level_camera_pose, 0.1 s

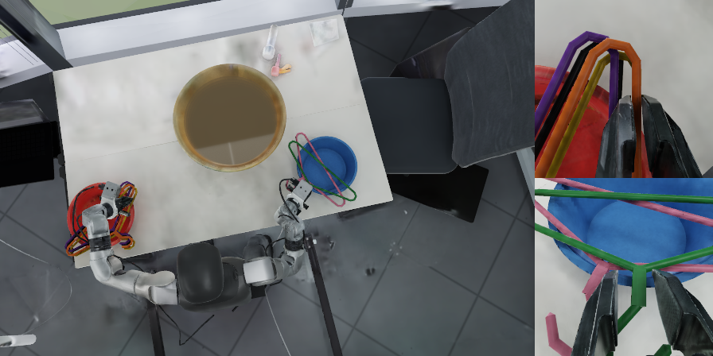R 137 1388 258, 49 58 65, 80 1 -60, 26. L -486 1374 209, 35 82 46, 92 -22 -31, 7. Camera 1478, 0 98 20, 100 0 0
R534847315549558565580501440026 L379843302535582546592478469007

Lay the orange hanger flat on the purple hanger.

R534848314549558565579500439000 L379844302536581546592477469022
